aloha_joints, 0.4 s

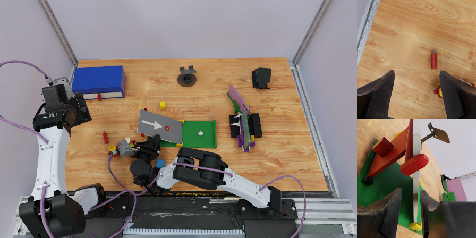R joints 78 146 80 67 79 -61, 267 117 59, 100 -3 0, -1 -50 87, 25. L joints 14 60 58 -43 -4 -4, 273 385 207, 66 25 -71, 35 -94 0, 59. Camera -196 -4 958, 52 2 -85, 1 -100 -2
[0.247, 1.050, 1.009, -0.744, -0.078, -0.078, 0.65, 1.354, 2.541, 1.393, 1.170, 1.387, -1.068, 0.28]

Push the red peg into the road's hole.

[0.247, 1.050, 1.009, -0.744, -0.078, -0.078, 0.66, 1.419, 2.519, 1.441, 1.091, 1.454, -1.052, 0.28]
